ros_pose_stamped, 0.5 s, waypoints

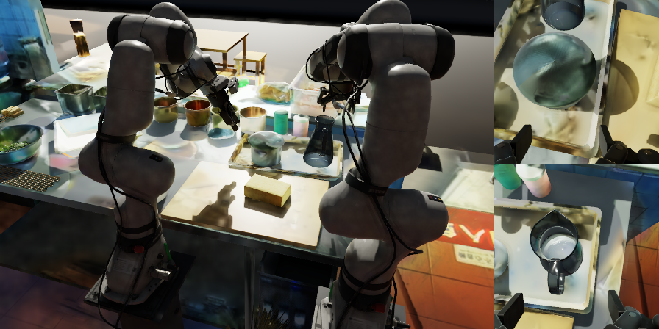R 669 -154 276, 32 7 -94, 21 -98 0, 89. L 632 228 176, 7 -51 -86, -97 -25 7, 75. Camera -651 -212 865, 80 25 -54, 29 -96 0
right_pose: {position: {x: 0.6695, y: -0.1539, z: 0.2765}, orientation: {x: -0.980, y: -0.105, z: -0.166, w: 0.015}}
right_gripper: {position: 0.0892}
left_pose: {position: {x: 0.6317, y: 0.2282, z: 0.1763}, orientation: {x: 0.767, y: -0.584, z: 0.190, w: 0.188}}
left_gripper: {position: 0.0746}

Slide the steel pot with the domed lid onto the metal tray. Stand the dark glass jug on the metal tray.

right_pose: {position: {x: 0.7376, y: -0.1139, z: 0.2503}, orientation: {x: -0.983, y: -0.118, z: -0.139, w: 0.015}}
left_pose: {position: {x: 0.6760, y: 0.2082, z: 0.1488}, orientation: {x: 0.669, y: -0.652, z: 0.245, w: 0.262}}
left_gripper: {position: 0.0741}
